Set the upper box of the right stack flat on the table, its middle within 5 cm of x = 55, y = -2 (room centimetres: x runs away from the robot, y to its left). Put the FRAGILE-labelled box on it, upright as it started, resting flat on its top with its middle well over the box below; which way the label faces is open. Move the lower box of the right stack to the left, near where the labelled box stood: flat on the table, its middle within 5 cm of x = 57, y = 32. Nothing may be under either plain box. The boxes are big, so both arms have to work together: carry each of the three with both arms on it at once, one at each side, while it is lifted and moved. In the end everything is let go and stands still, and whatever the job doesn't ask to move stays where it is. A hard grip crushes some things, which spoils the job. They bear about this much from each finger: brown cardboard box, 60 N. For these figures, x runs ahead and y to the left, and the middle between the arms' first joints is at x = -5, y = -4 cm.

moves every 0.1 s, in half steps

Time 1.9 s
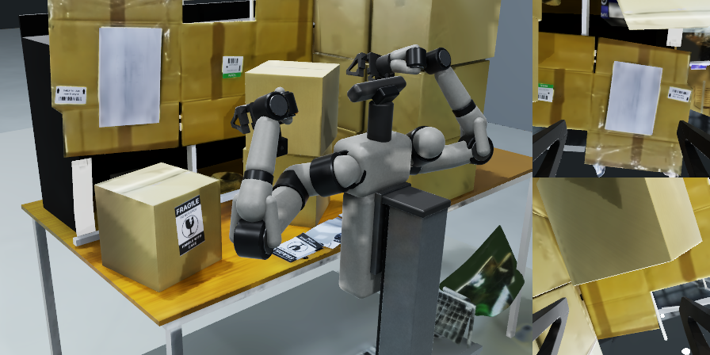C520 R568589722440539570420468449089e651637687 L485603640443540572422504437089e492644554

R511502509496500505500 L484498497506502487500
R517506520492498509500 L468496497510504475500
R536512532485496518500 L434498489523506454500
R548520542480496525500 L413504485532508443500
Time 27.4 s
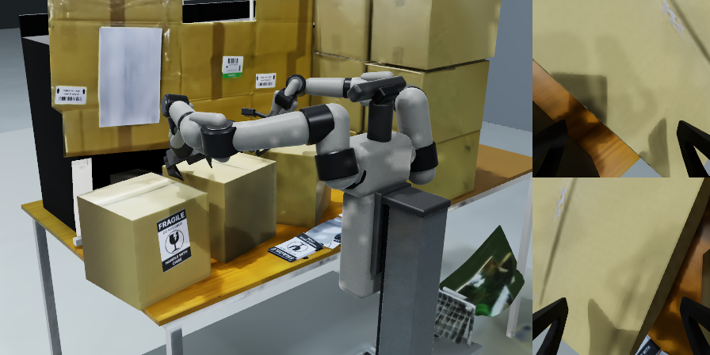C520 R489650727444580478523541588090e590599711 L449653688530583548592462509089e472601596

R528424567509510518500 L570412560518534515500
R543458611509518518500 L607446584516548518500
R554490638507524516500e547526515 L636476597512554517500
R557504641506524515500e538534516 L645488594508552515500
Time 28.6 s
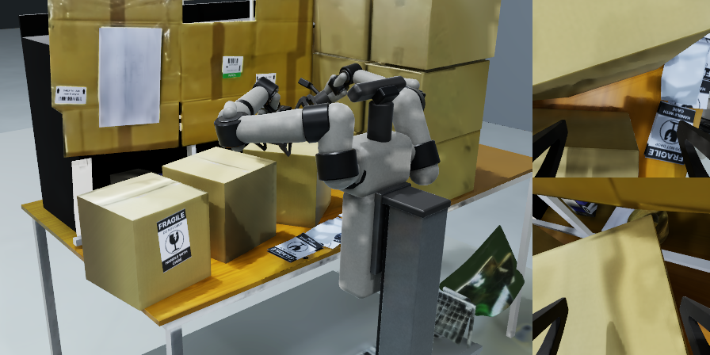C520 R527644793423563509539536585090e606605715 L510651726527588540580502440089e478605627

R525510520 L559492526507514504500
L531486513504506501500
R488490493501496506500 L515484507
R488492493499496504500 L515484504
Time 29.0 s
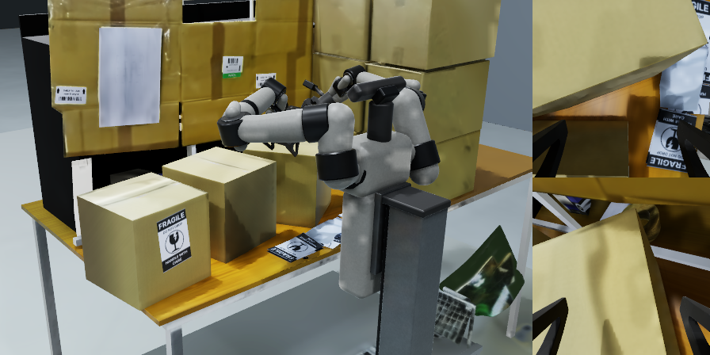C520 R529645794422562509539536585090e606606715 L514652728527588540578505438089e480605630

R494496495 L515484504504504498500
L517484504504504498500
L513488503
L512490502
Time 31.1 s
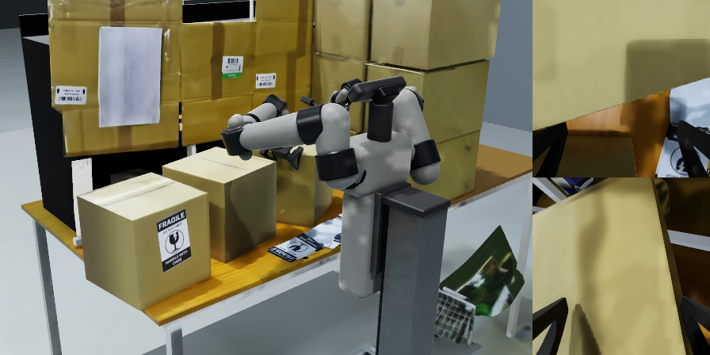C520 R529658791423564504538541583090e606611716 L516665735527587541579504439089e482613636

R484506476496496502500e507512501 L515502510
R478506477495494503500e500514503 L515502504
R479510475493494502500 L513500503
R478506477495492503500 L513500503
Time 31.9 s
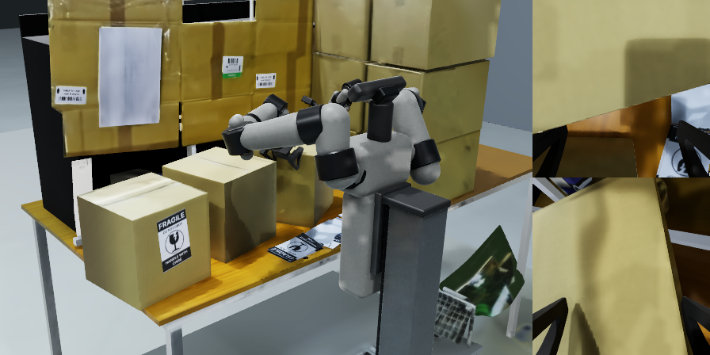C520 R529658791424564504538540583090e607612716 L516666736526588541579504439089e482613637

R479506478495494503500 L513500503
R479506478495494503500 L513500503
R479506478493494502500 L513500503
R479506478493494502500 L513500503
R479506478495494503500 L513500503
R479506478495494503500 L513500503
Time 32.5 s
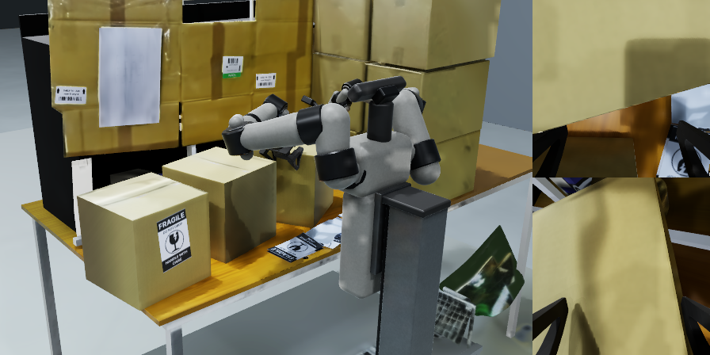C520 R529658791424564504538541583090e607612716 L516666736526588541579504439089e482613637

R479506478495494503500 L513500503
R482488478493494502500 L513482503
R485468477493496502500 L515464504
R501444477492500501500 L518440507501512498500
R511418483493502502500 L518414515506518499500
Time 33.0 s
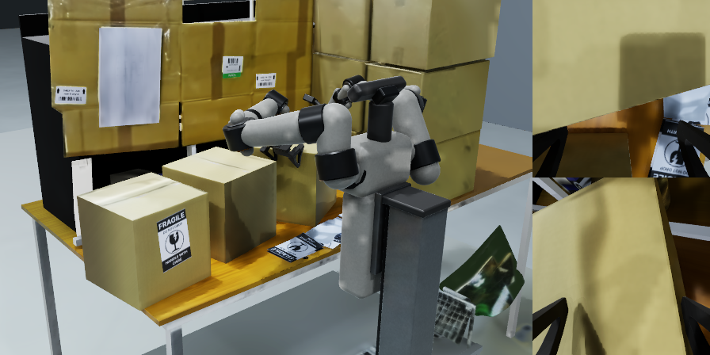C520 R532655790425567503541543580090e608609715 L517661734529589536577501436089e483610637

R525406495493510502500 L512406533510526500500
R527410499492518504500 L505412541510530500500
R521456507492524501500 L495456553508534499500
R514492517496526499500 L497496557504538498500
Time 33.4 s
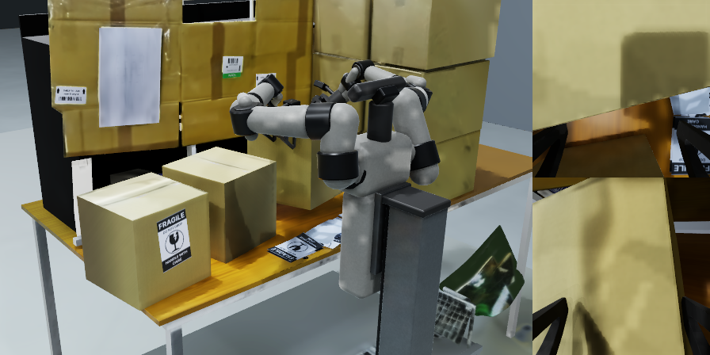C520 R540644793428569512555545571090e611604714 L513650743536587534563505423089e487601639

R506524515496520499500e508526506 L501530552501532496500
R501538514498516499500e511532506 L508540543499528494500
R504546501497510497500 L533536517496518492500
R508540491498502496500 L549530497494508492500
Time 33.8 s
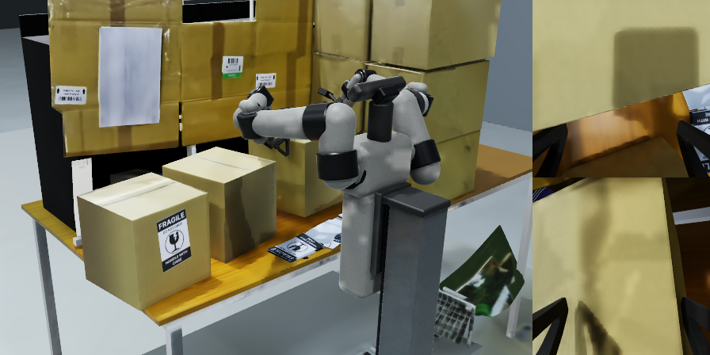C520 R544653795433572518564544563090e612608714 L511658748542587527553501415089e491606646

R503526490 L552524491495506493500
R497520495 L542522496499506494500
R497516503 L522518489499504494500e487522494
R503512513502496501500 L504516480e479520485
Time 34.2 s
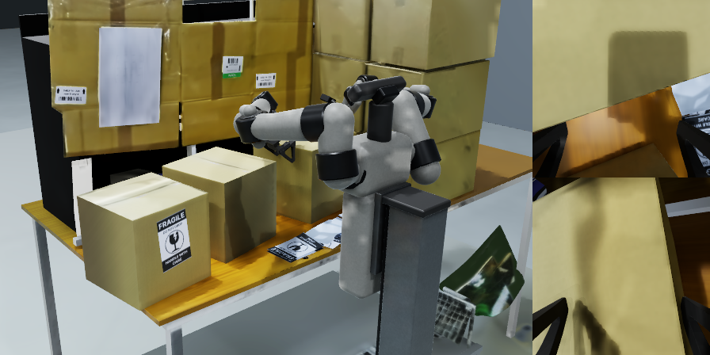C520 R546658796434572519565543563090e614610714 L516663746544586524551498414089e490608645

R506514515 L488514477
R509514518503500500500 L475516474
R513510516 L481512482
R513506513 L483514489
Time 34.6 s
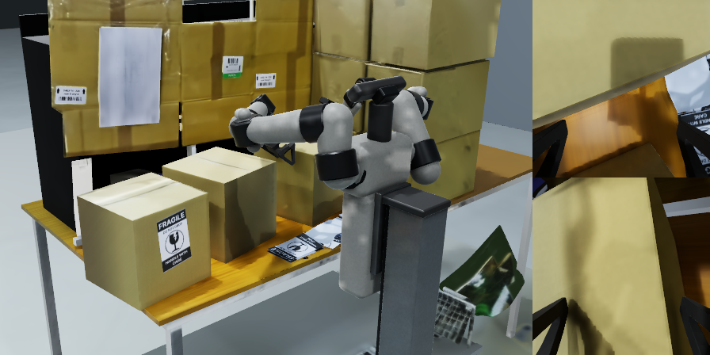C520 R546660797433572517563543565090e612611715 L515664743546585524549498413089e487610642

R508498509 L488510495
R508498509 L493508496
R511498509 L493508496
R511498509 L493508496
R509500508 L493506496
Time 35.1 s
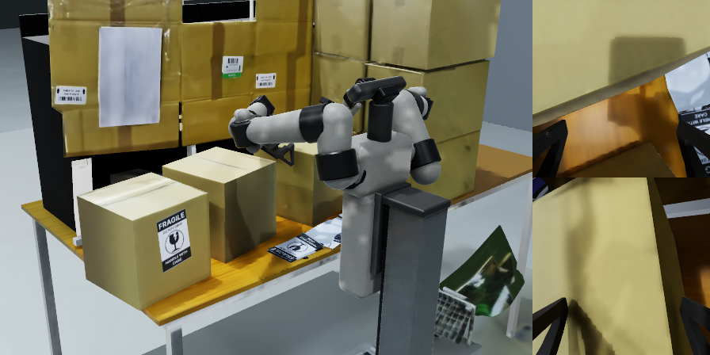C520 R546660797432572517563543565090e612611715 L515664743546586524549498413089e487610642

R506500505 L494504498
R505500504
R503500503
R503500503
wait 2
R504478501506498499500 L500474500
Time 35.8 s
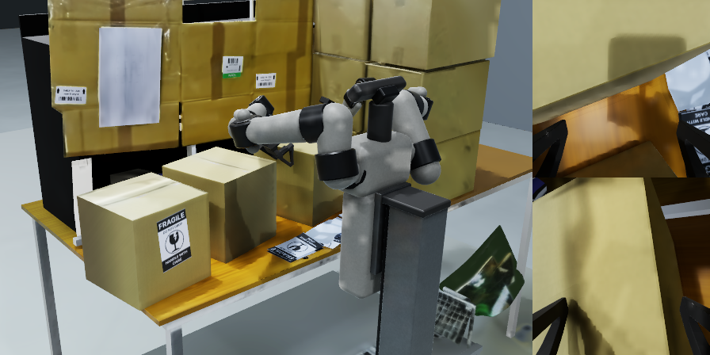C520 R546660797433572518563543565090e613611715 L515665742546586524550498413089e487609642

R504456498508496499500 L498450499500500503500
R504426493511490499500 L495414496
R497402487514486499500 L497386497505502504500
R477412434501472506500 L469416474496494502500
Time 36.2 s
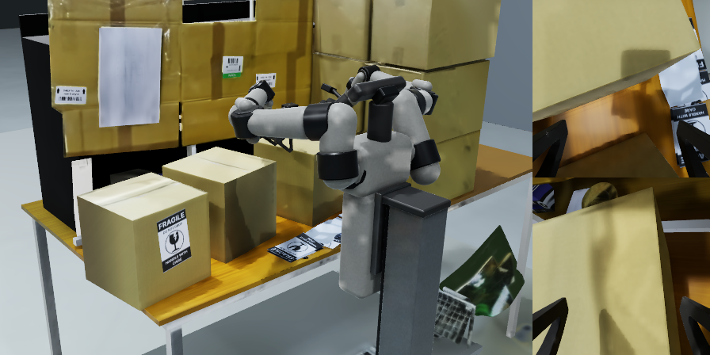C520 R547646796432570519558537572090e616606713 L513650741545586524550498413089e487603640

R461434384485460511500 L444456451487484500500
R451456358474458515500e537490487 L422484438481476497500e475486456
R451462361473462517500e530498491 L417488437481476497500e475488456
R443470365469466519500 L422482441483476496500
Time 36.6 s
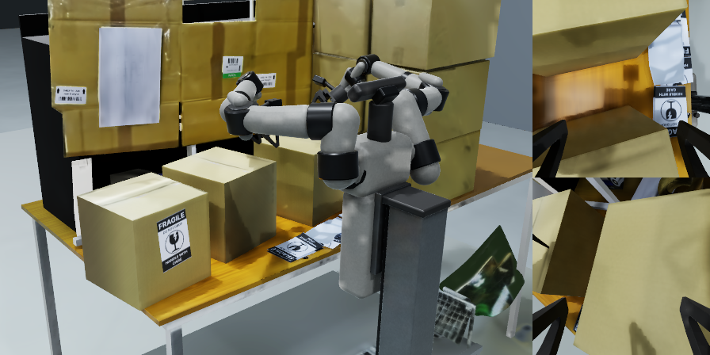C520 R536635770422562490532553579090e622603710 L499646730544588520562487423089e483598632

R441474368465468518500 L422486438484472494500
R428480368462470518500 L417482434485468493500
R415476370461472519500 L412484427485466493500
R399486380464474512500 L404486421485460490500
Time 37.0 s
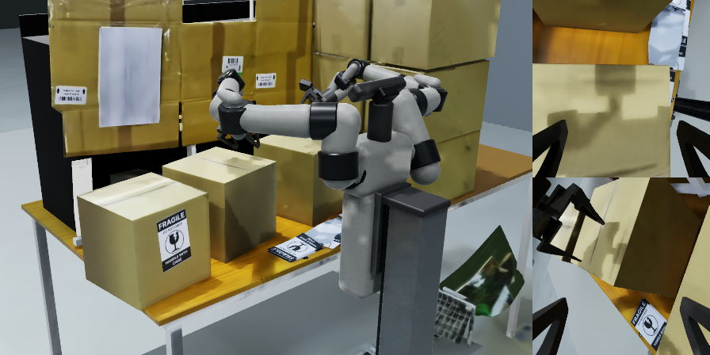C520 R522631746420546461510574566090e619604711 L482645716544588520577475441089e480595623

R390494391469476506500 L400486417486456489500
R377506411487484494500 L391486412487452487500
R374522427501492480500 L386486408489446485500e481502438
R382532451523498469500 L389490411492446485500e482508441
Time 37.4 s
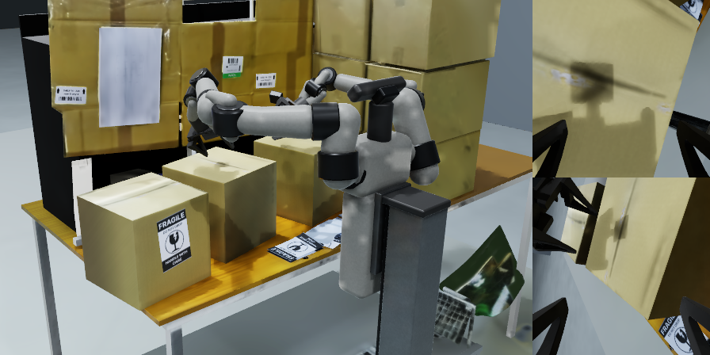C520 R500636732428551453514577562090e603606714 L461642699544585528589463473089e477594611

R390534466539502465500 L397500417495450488500
R420528481538504469500 L426510436495462488500
R442522483533500476500 L445506454496472492500
R471512491517500488500 L474496478500486497500
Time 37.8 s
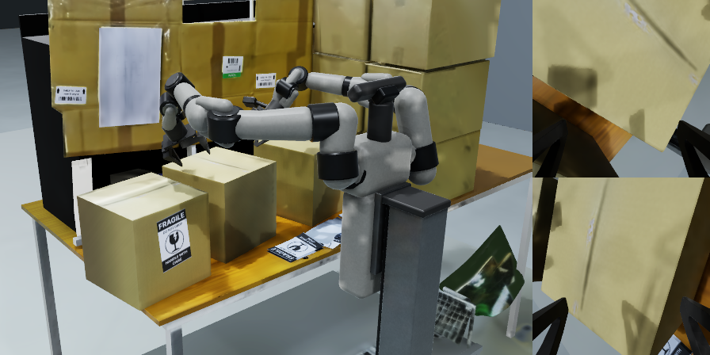C520 R486643728439573470529557577090e587601712 L447644687542584535590457497089e475595604

R488502493505500497500 L494494495
R500498497 L500496503
L502498504
R500496497 L503496503
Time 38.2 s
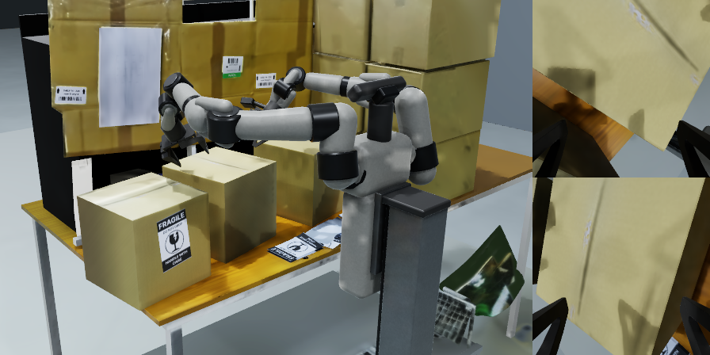C520 R485643728439574471530555578090e585600711 L447644686541584536590457498089e475595603

R499498494 L500496503
R498498496
hold
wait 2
R501518498 L501522498500502497500
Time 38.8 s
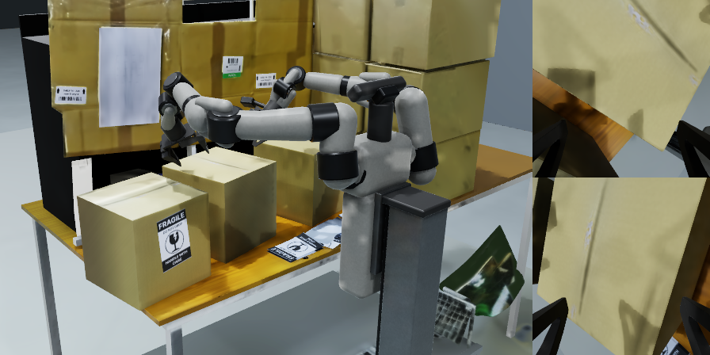C520 R485643728439574471530555578090e585600711 L447644687541583536590456498089e474596603

R504536498 L505544497498504496500
R503554497 L507562498498504496500
R504564498500502500500 L507566498495504496500
R496554492e506512502 L506554502
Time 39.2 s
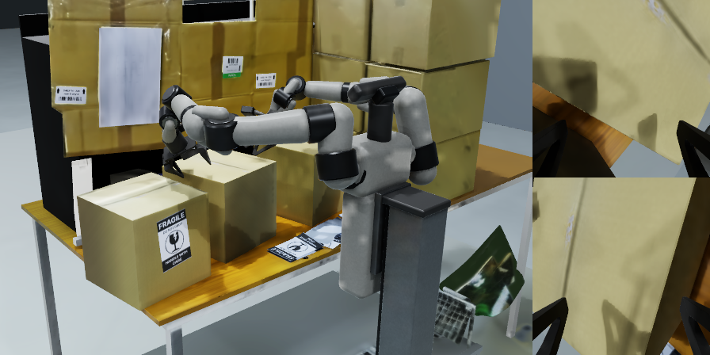C520 R485652728439574472531554578090e587603712 L448654687544583534589454496089e473600604

R493542486499498502500e497508500 L511542509498502499500
R484526482499494504500 L516530516
R478516482499494504500 L523524522
R473512473 L526518522
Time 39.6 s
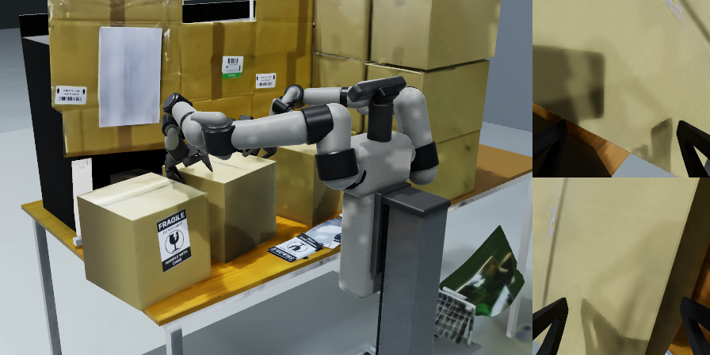C520 R484658726440574472529554579090e586605712 L449659689544583534589455496089e472603605

R473508470 L529510521
R481502479 L520504514
R486498483 L518502510
R489498485 L515502507501504496500
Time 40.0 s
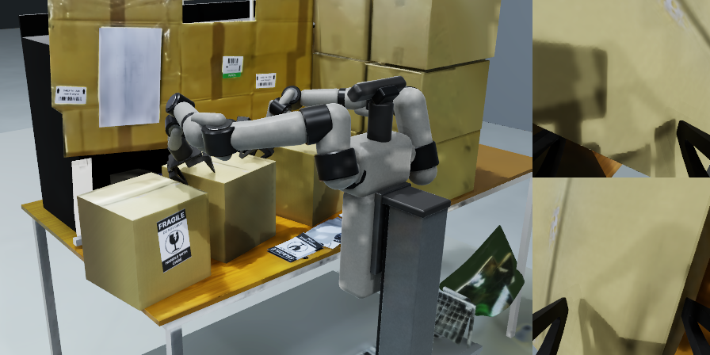C520 R482659725440575472530553579090e585605712 L450660690543584534589455498089e472604606

R489498485 L515502507501504496500
R489498485 L515504507501504496500
R489498485 L515502507
R490498487 L515502507
R490498487 L512502507
R493498486 L512502507
R493498486 L512502507
